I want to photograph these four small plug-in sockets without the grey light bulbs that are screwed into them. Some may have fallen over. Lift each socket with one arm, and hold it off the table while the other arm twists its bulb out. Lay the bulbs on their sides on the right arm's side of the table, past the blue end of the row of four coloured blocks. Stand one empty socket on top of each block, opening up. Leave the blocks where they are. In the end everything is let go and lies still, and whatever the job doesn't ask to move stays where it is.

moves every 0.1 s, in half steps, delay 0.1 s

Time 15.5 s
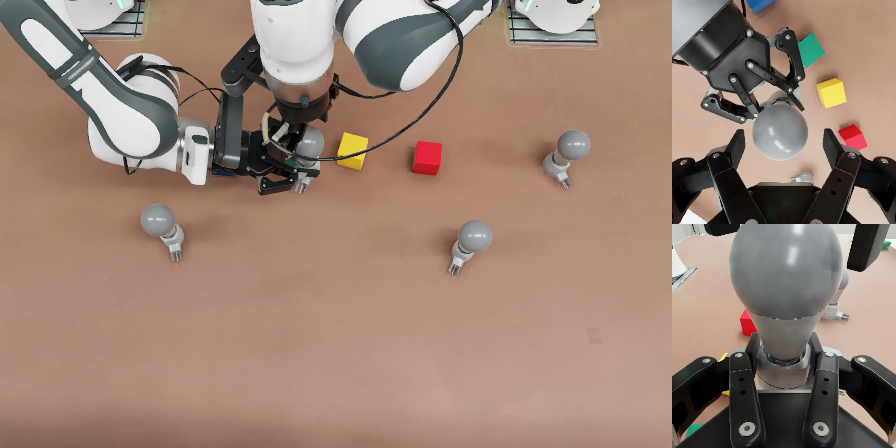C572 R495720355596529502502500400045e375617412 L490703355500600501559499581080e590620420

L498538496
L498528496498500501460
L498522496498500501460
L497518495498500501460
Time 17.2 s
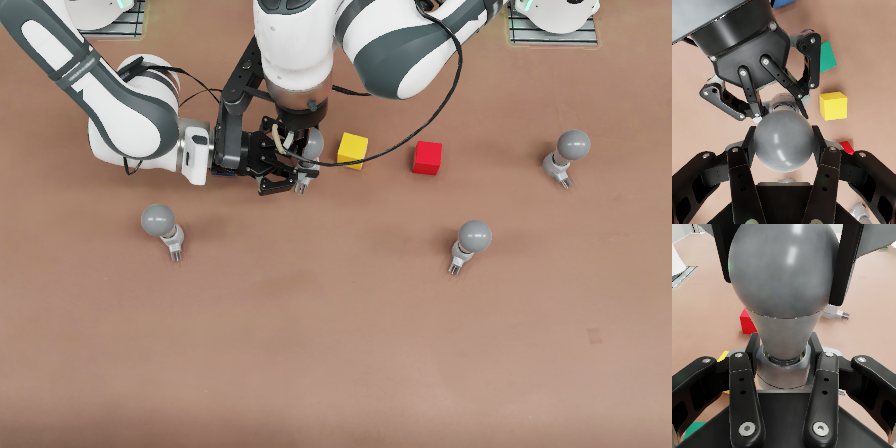C572 R495721355596529502502500400045e375617412 L490706354499600500534501594058e590620420

R502494499 L505488502502382499490
R503492501 L505482502504390498490
R503492501 L505478502504398498490
R502494504 L505474504504406500490
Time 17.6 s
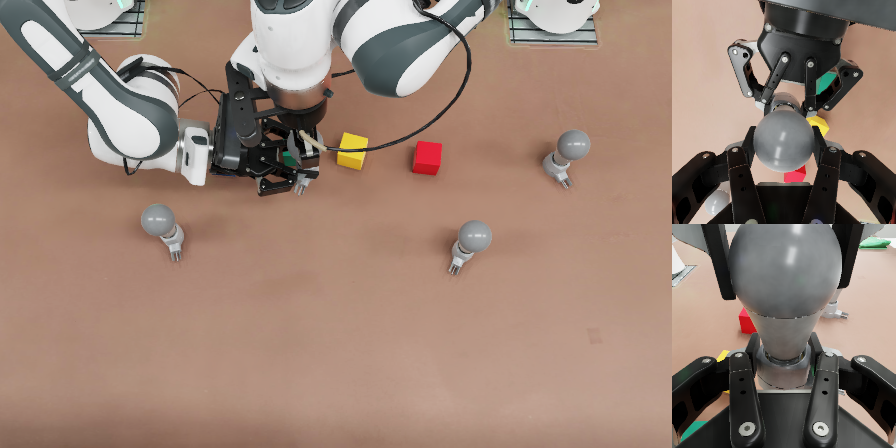C572 R495720354596529502502499400045e375617412 L489706354500600499475501597058e588620421

R502496504 L505472504504410500490
R500498504 L504470507503410501490
R501498506 L502468508503410501490
R501498506 L502466508503402501490
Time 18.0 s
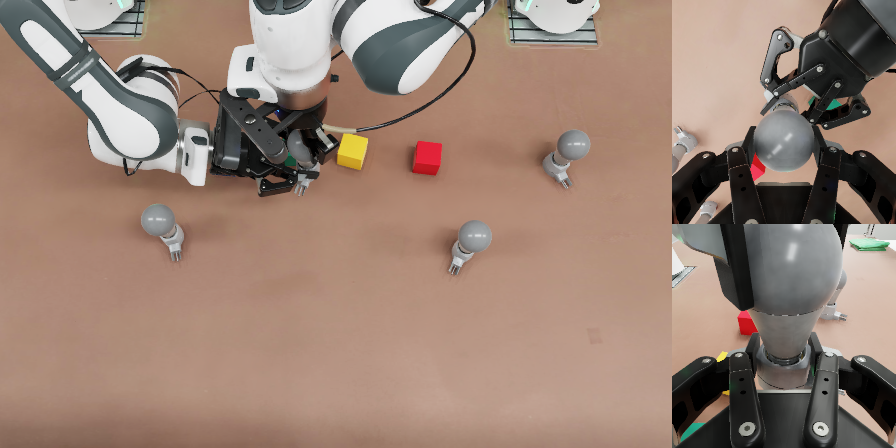C572 R495720354596529502502499400045e375617412 L490705354500600499432501574058e587620423

R499500507 L502466508504396500490
R499500507 L502466508505388502490
R499502507 L500464509504382503490
R499502507 L500464509504390503490
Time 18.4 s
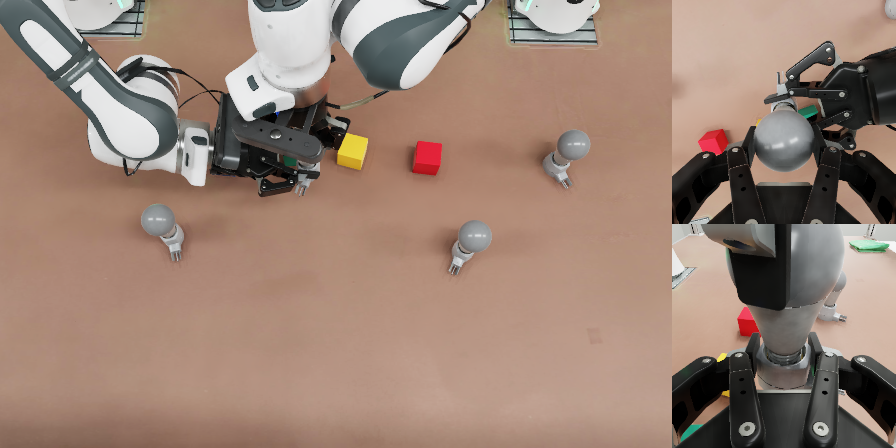C572 R496720354596529502502499400045e375617412 L490704353501600498406501534058e586619424

R498504508 L499464510504402503490
R498504508 L499466510504436503490
R497506511 L500468512504466503490
R497506511 L500468512504486503490
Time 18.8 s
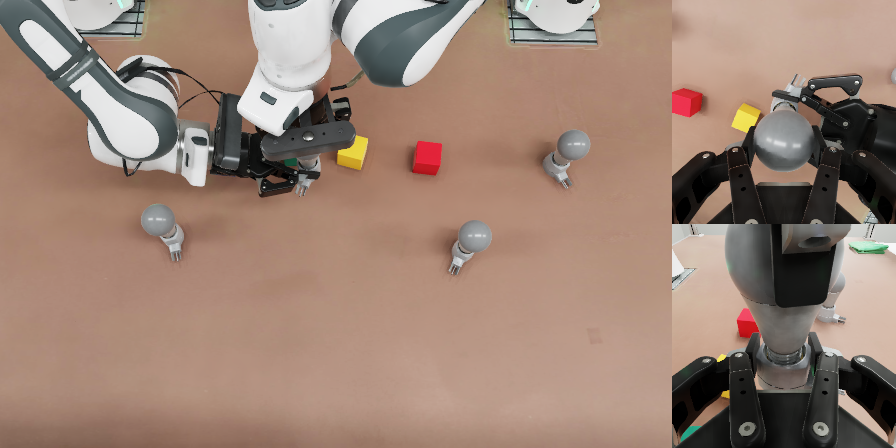C572 R496719353596528502502499400045e375617412 L490703353501600498402501480058e585619425

R497506511 L498470513505492502490
R497506511 L498470513505496502490
R497508511 L498470513505498502490
R497508511 L497470511
